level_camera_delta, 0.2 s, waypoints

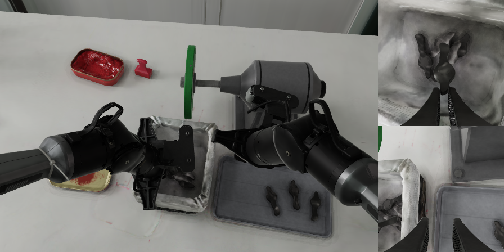R 106 585 312, -18 90 40, 95 26 -14, 22. L -56 641 302, 21 94 28, 7 27 -96, 7. Camera 724, 0 85 53, 100 0 0

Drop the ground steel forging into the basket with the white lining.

R530530490496491487501 L501498501501500499493
